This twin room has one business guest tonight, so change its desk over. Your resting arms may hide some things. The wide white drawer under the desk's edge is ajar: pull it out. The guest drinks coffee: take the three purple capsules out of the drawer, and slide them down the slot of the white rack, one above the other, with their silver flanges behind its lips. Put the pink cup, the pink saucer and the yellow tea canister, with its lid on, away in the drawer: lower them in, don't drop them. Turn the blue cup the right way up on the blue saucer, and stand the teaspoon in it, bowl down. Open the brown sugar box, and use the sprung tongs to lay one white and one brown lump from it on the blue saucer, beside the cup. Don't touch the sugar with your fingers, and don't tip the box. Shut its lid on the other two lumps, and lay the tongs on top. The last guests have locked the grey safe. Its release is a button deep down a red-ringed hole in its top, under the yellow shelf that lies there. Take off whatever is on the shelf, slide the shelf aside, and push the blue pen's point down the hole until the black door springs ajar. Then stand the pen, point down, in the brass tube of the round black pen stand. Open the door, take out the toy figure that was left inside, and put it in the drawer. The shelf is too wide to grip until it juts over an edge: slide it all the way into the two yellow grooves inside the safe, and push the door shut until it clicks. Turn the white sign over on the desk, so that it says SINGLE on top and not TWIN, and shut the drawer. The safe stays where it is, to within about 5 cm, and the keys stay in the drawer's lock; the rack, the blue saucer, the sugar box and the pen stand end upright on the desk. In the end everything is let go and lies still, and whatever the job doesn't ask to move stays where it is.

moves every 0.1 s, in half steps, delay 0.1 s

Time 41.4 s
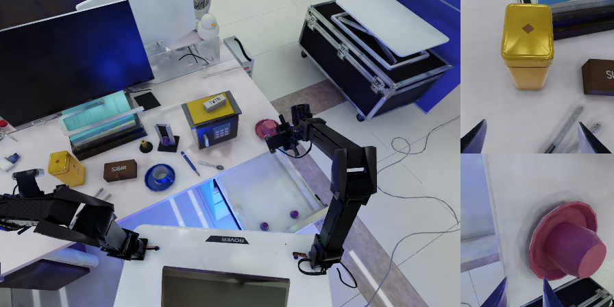C560 R555706385478588542460453578029 L361686319486569571597496523079

L490492506504504509500
L491494504503502506500
L491496504
L493496505
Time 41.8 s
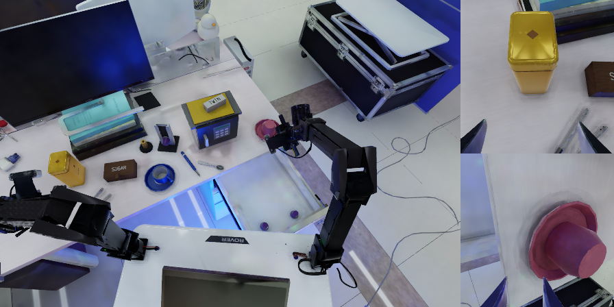C560 R555706385478588542460453578029 L360685319485567573598498521079

L494498503
hold
hold
hold
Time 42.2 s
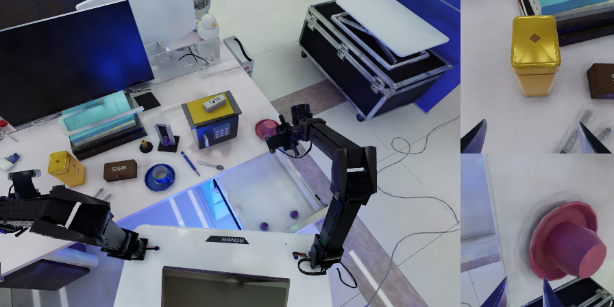C560 R555706385478588542460453578029 L359685319484566574598500521079

hold
R496518507
R493536517
R492540519
R492532520
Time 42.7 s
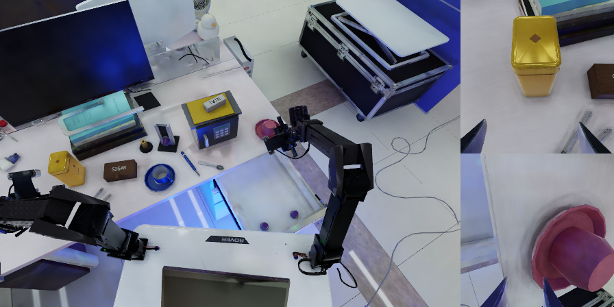C560 R554711386478589541459454579029 L359685319484566574598500521079

R492518519502498501490
R495510513502500501490
R496502507502500501477
R497498505502500501481
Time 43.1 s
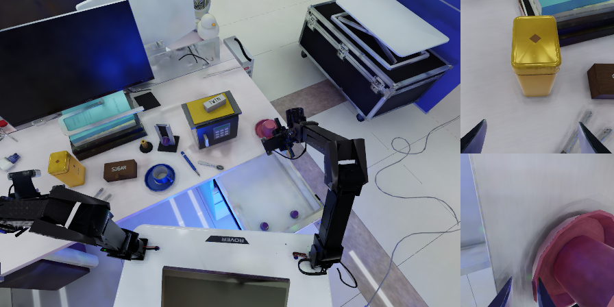C560 R553715389478588541458453578013 L359685319484566574598500521079

R501500498500500500494
R501504494
R501504494
R503504495
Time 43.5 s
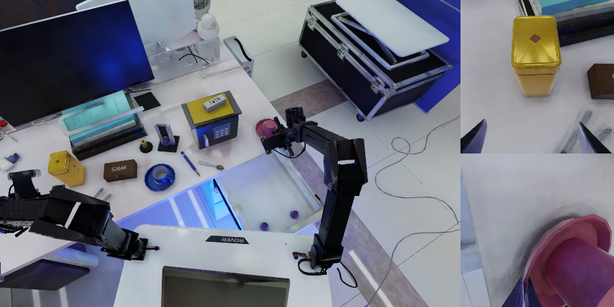C560 R552715390477588543458452577003 L359685319484566574598500521079

R503504495
R501504494
R500502496
R500502496
R500502496
R500502496
hold
R502476488
R505450478
R515454433502496501499
R521460405510492503499
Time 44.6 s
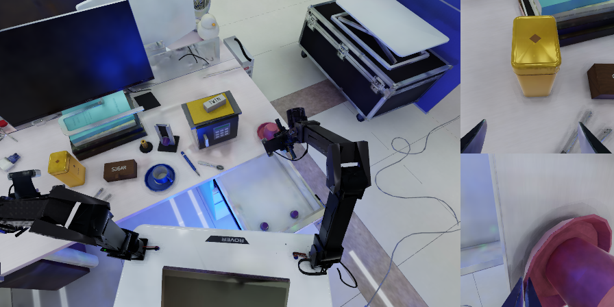C560 R554712382478590537458457580003 L359685319484566574598500521079

R525466389513488505499
R523466392518488505499
R522470394519486503499
R523478392519486503499
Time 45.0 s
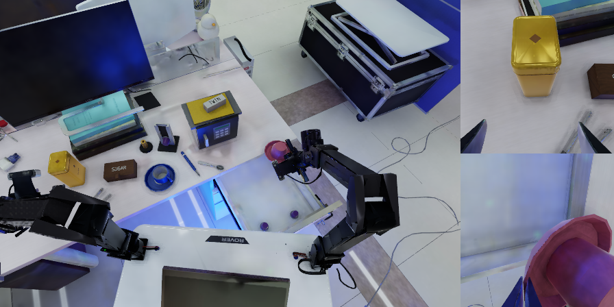C560 R560709355476590536456457579003 L359685319484566574598500521079

R516532440516484504499
R505584487514484503499
R498612535517484502499
R491612565523486503499
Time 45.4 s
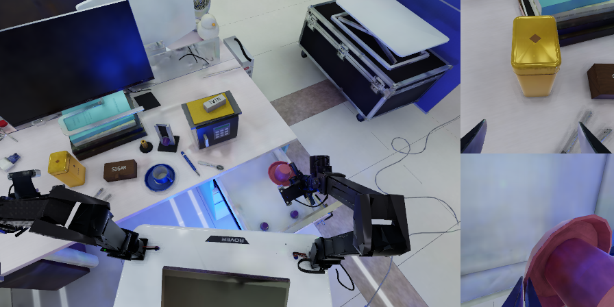C560 R564722339472590533452457576003 L359685319484566574598500521079

R489600578526488502499
R489592573525490504499
R492570559521492502499
R493552544519494503499
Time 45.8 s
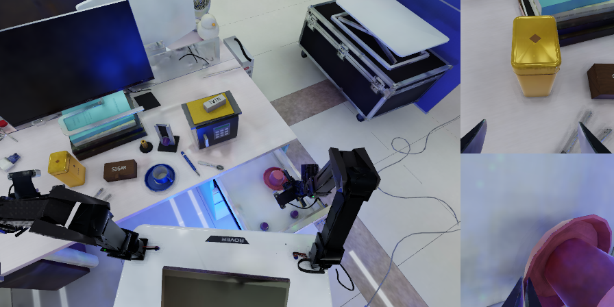C560 R563746345469589535449454573003 L359685319484566574598500521079

R493540535517494502499
R494538529515496501499
R492516528515496501499
R494496529515496501499
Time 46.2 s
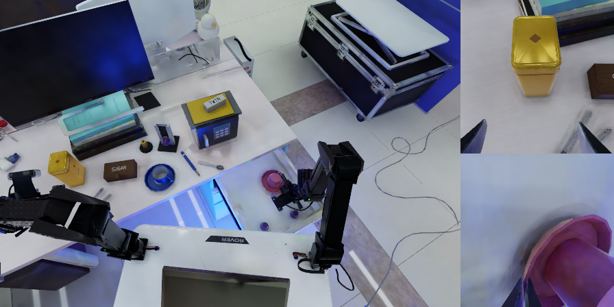C560 R563757347469588537448452571003 L359685319484566574598500521079

R495490522511496501499
R496490520511496501499
R495490518508496502499
R494490520508498502499
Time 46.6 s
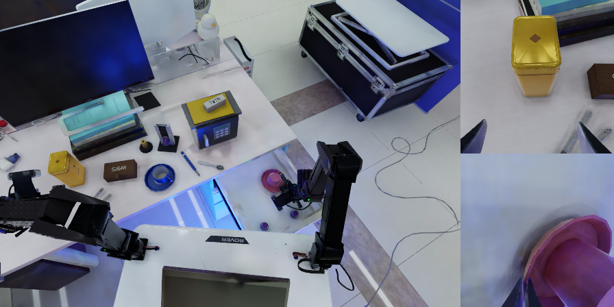C560 R563757348468587538448451570003 L359685319484566574598500521079

R494492515508498502499
R497494510506498501499
R499496506
hold
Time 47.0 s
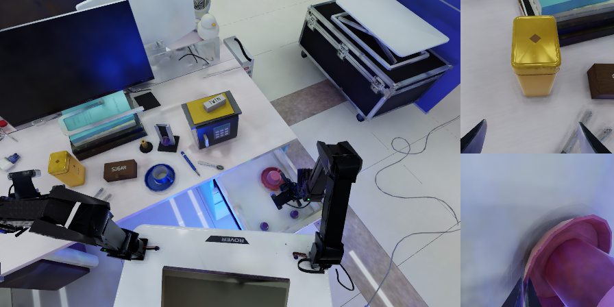C560 R563756350468586540448448568003 L359685319484566574598500521079

hold
hold
R500500500500500500514
R500500500500500500514
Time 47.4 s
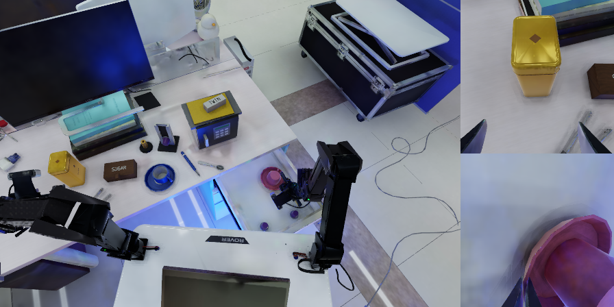C560 R562756350467585541448448567004 L359685319484566574598500521079

R500500500500500500509
R502502496
R502502496
R504502497
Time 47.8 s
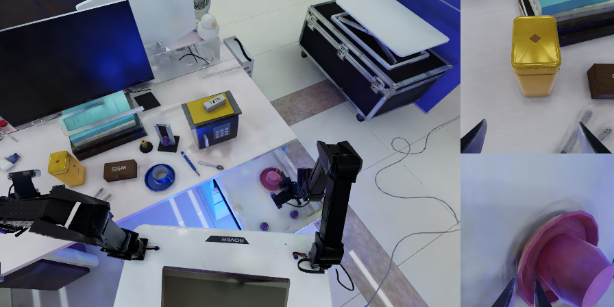C560 R562755351466585541448447567015 L359685319484566574598500521079

R511480488
R519458476
R519450467488512498500
R515454458476522499500
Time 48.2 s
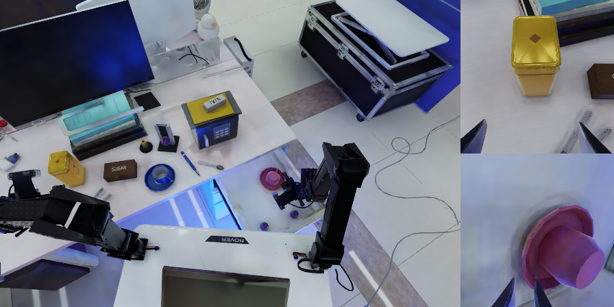C560 R564750348468585541448448568015 L359685319484566574598500521079

R510472455461542497507
R506492449447556497507
R506504445444566491508
R510510442445570485505
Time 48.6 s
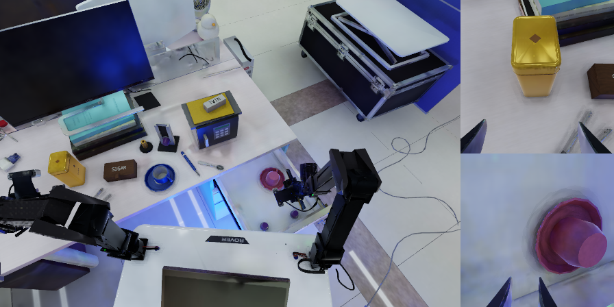C560 R565744342478594527467467588022 L359685319484566574598500521079

R515508442450572476508
R519506442455572470506
R523502440460572461508
R525498439465572455505
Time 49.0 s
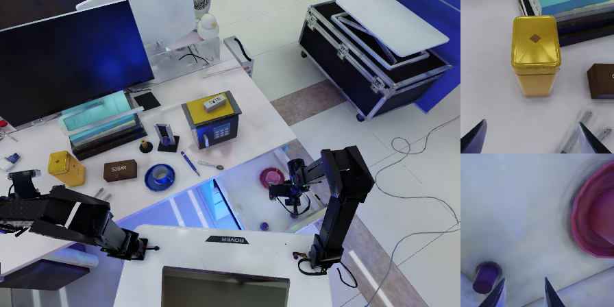C560 R567745334500600504506496600032 L359685319484566574598500521079

R528502447476566451507
R531506451481560450505
R527506462487546457505
R521504473491534466500
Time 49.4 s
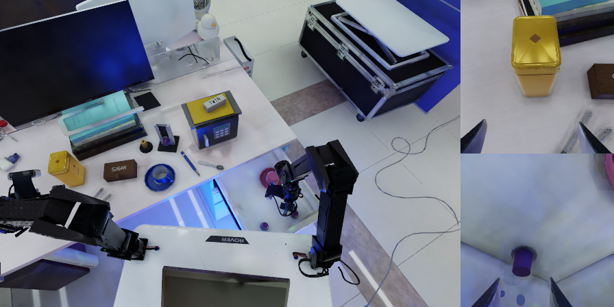C560 R570746326525596485543503590041 L359685319484566574598500521079

R514500482495518479500
R511498488497508489500
R509498491498502495500
R508498493
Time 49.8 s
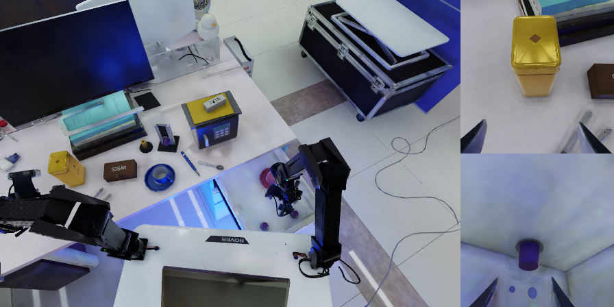C560 R571747324532592480553500585042 L359685319484566574598500521079

R507498495
R505498498
R504498497
R504498497
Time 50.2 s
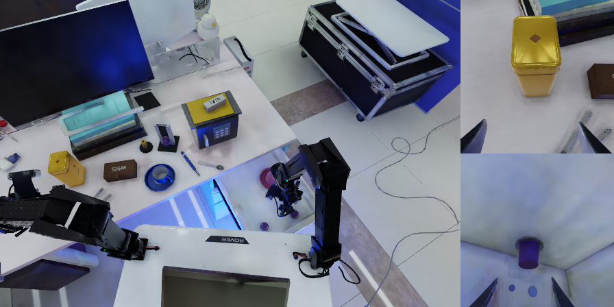C560 R572747323533592480553500585042 L359685319484566574598500521079

R502500496
hold
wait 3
R507518495
R514536491
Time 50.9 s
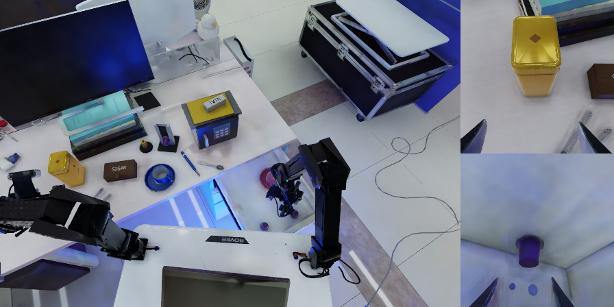C560 R572747323534592479553500585042 L359685319484566574598500521079

R517544493
R516542499503500499500
R511532501
R508524502
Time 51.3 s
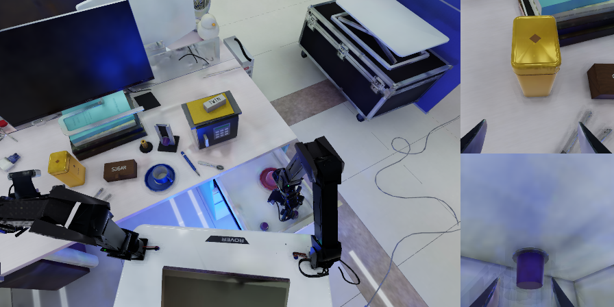C560 R575754320535591478554500584042 L359685319484566574598500521079

R503514504502500501470
R501506503502500501470
R500502504502498501483
R500500504502500501488
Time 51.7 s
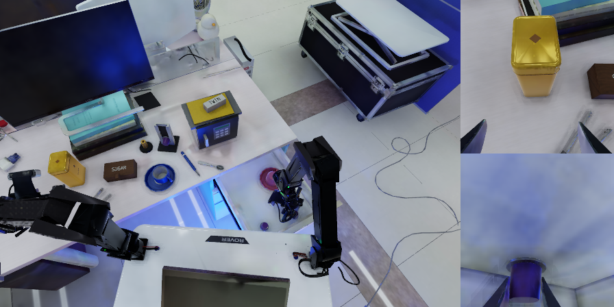C560 R576757320535591478554500584026 L359685319484566574598500521079

R500500504502500501488
R498500504502500501488
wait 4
R493474510
R487448516503500504490
R453430521509514514490
R420426519512526524490
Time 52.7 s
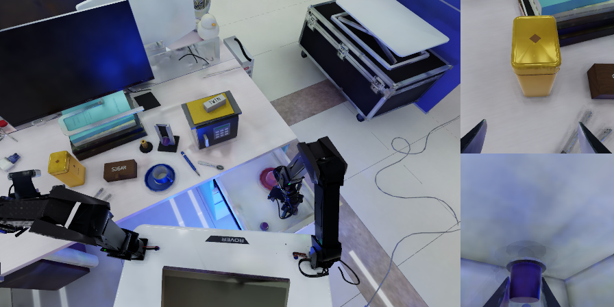C560 R574750324533593482554497584026 L359685319484566574598500521079

R395426524517534532490
R388428525518538534490
R385430525520540535490
R384430527522540536490
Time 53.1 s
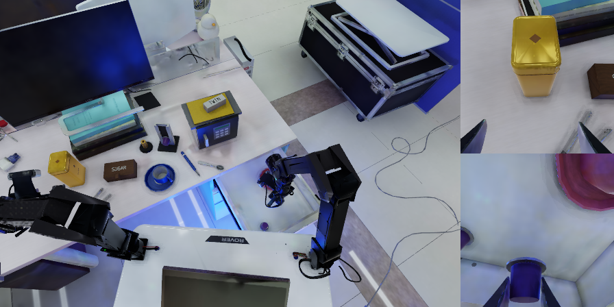C560 R554736331510599491569499572026 L359685319484566574598500521079

R385428530522540536490
R385428534523542537490
R382428540522542539490
R378430542524540540490
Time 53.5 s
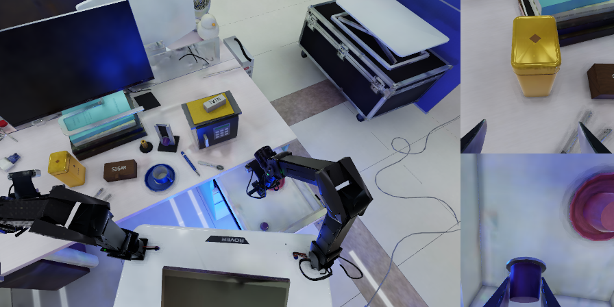C560 R533723337488599507584506554026 L359685319484566574598500521079

R376430543524540540490
R375430545526542541490
R376430548526542541490
R378430551529542540490
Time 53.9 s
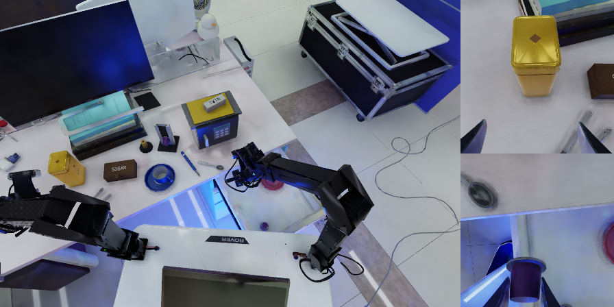C560 R510711343469591527591520536026 L359685319484566574598500521079

R377432553529542540490
R377436553527544539490
R375436554526544541490
R377436553528542542490
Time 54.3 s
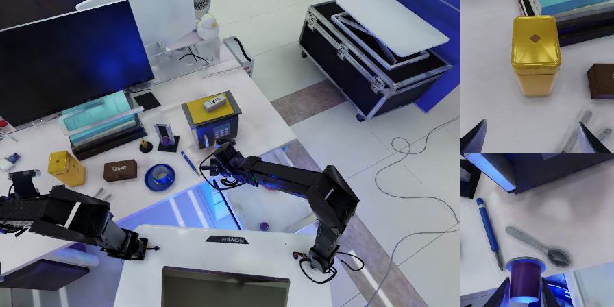C560 R487700352460576551592536518026 L359685319484566574598500521079

R378436551528542542490
R380434552528542542490
R381432550530542543490
R386430549530544543490
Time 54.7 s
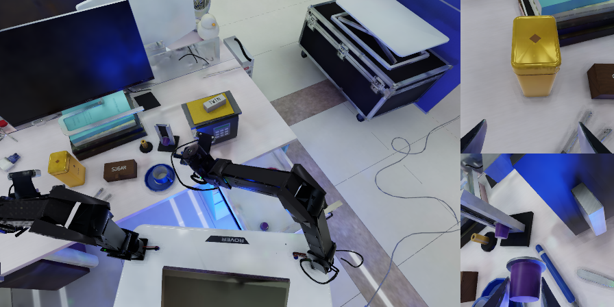C560 R463691361459556572583555504026 L359685319484566574598500521079

R395430544529542540490
R406430541527540539490
R433444533521532529490
R457460522516524522490
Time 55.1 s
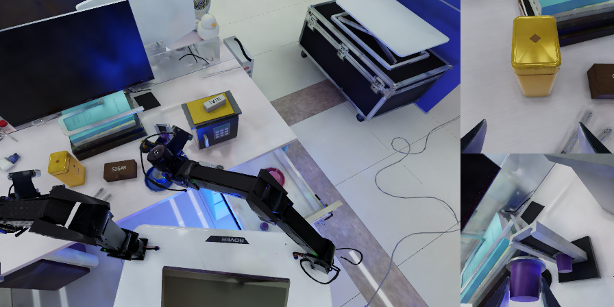C560 R442680368468533589568573498026 L359685319484566574598500521079

R482476513508514511490
R497486505503508506490
R502490501
R500490500
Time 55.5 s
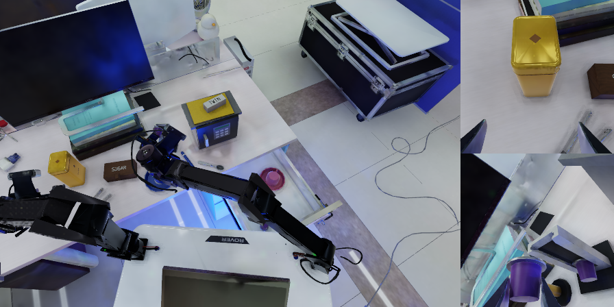C560 R438678370473528592564577496026 L359685319484566574598500521079

R500490500
R500490500
R500490500
R499492502
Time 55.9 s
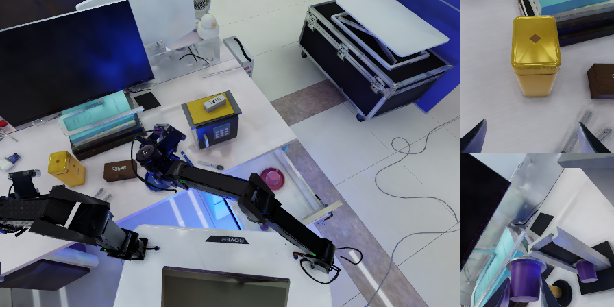C560 R438677370473527592564577495026 L359685319484566574598500521079

R497494501
hold
hold
hold
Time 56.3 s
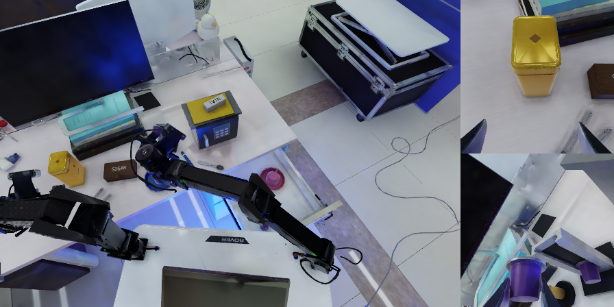C560 R438676371473527593563578496026 L359685319484566574598500521079

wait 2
R500498521
R502496544
R503500549
R506506544
R501514523498498495490
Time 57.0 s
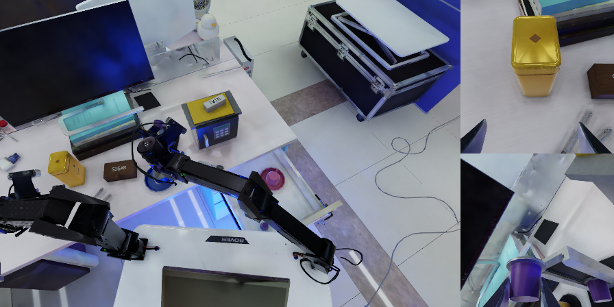C560 R438675378474525593561579495026 L359685319484566574598500521079

R495518509498496495490
R496514503
R499506502
hold
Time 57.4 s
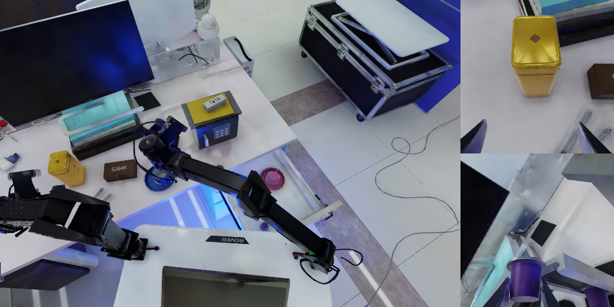C560 R438677380474526593563578495026 L359685319484566574598500521079

hold
R499508502
R499514502
R499520502
R499524502
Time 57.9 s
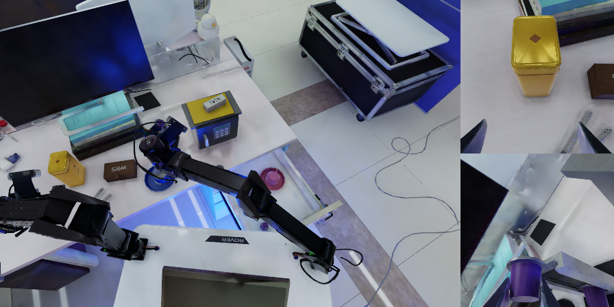C560 R438678380474526593563578496026 L359685319484566574598500521079

R497528501
R497528501
R499532502
R499538502
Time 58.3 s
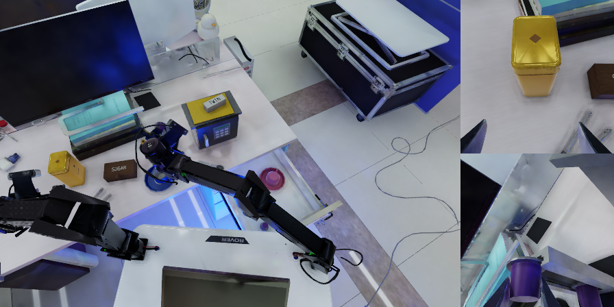C560 R438683380474527593563578495026 L359685319484566574598500521079

R499548502
R499554502
R499552502
R499548502
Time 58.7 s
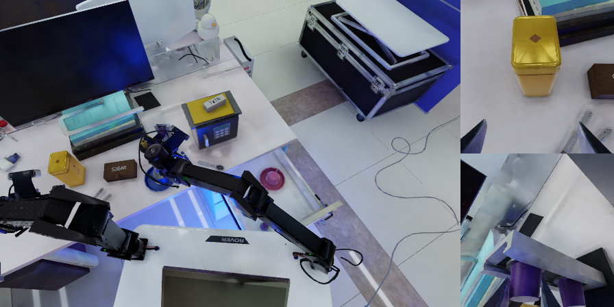C560 R438692380474527593563577495026 L359685319484566574598500521079

R497528501
R499510502
hold
hold
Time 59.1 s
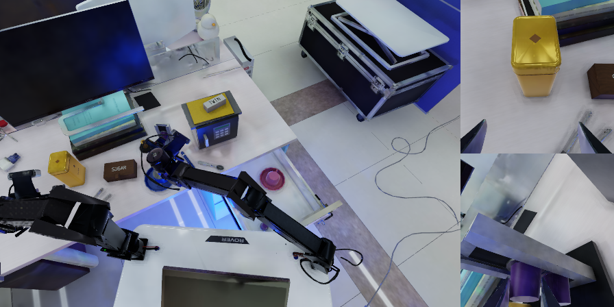C560 R438697380474527593563577495026 L359685319484566574598500521079

hold
hold
R500500500500498500514
R500500500500498500511
R498488474500498500507
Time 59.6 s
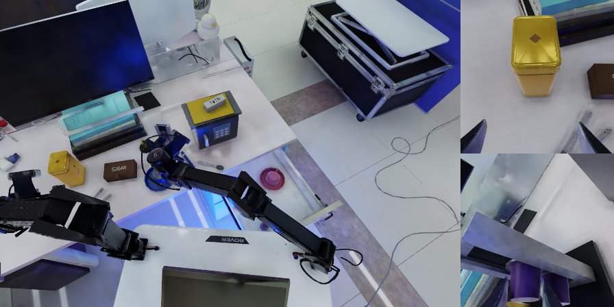C560 R438698380473527593563577496032 L359685319484566574598500521079

R496474448
R509458428496496500500
R522452419488494498500
R565492432473486488500
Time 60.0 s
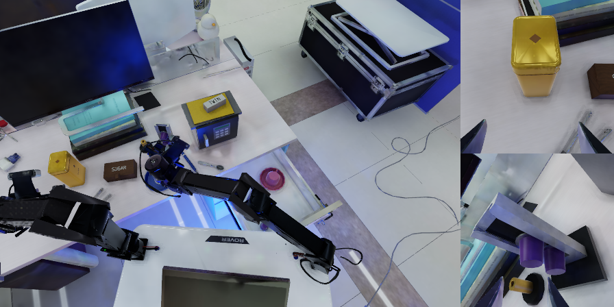C560 R439694370471530591565576496036 L359685319484566574598500521079

R597538440459478479500
R613564444454474476500
R614562442454474476500
R610556438453474478500
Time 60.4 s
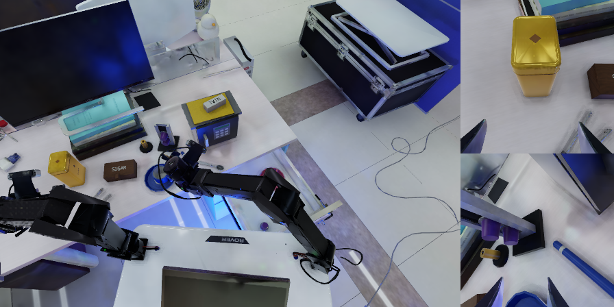C560 R458699358466555576576564488036 L359685319484566574598500521079

R611556434454474476500
R614560433455472474500
R617562433453472473500
R615564432453472473500
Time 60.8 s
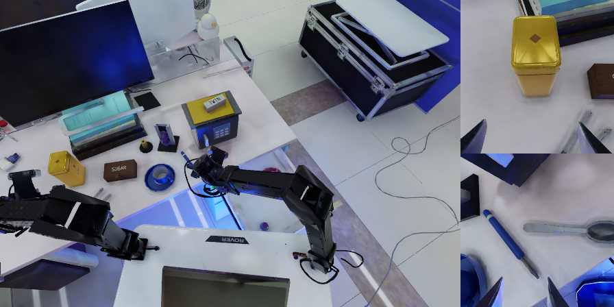C560 R479708347465579551586549484036 L359685319484566574598500521079

R614568429453470473500
R614572429453470473500
R615572432453470473500
R613574431452470475505
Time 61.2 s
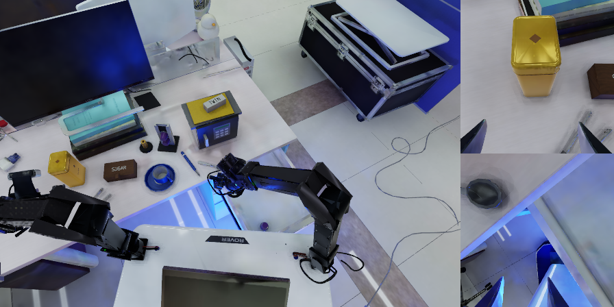C560 R501720335473594520595530488036 L359685319484566574598500521079

R614576429450470474505
R616582425449470473500
R617580424450470474500
R609572426452472475500
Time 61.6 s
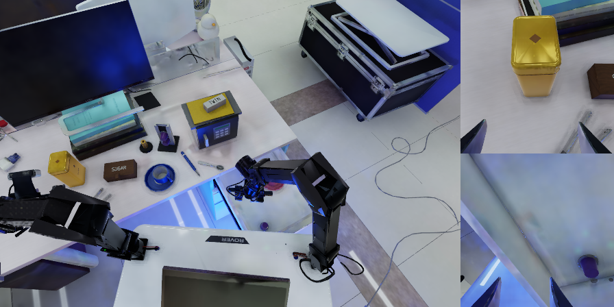C560 R522734325487598488599513498040 L359685319484566574598500521079

R603564430454474476500
R582546444463478480500
R564532457472484485500
R535516471482490491500
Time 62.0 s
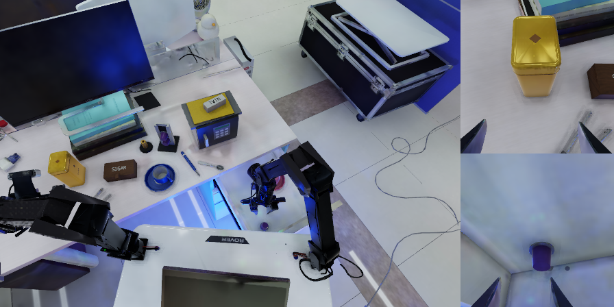C560 R538745316502594465599502511040 L359685319484566574598500521079

R519506476489496494500
R512500481493498496500
R509498482493500496500
R508498484493500496500
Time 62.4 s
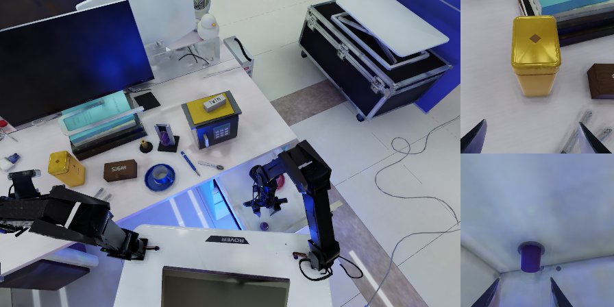C560 R540747315504593463599501514040 L359685319484566574598500521079

R508498484493500496500
R507498486495500497500
R506500489
R503500495
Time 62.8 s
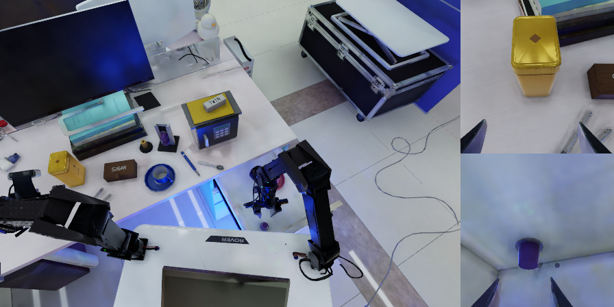C560 R541746314505592461599500514040 L359685319484566574598500521079

hold
hold
hold
R501518489
R503536481
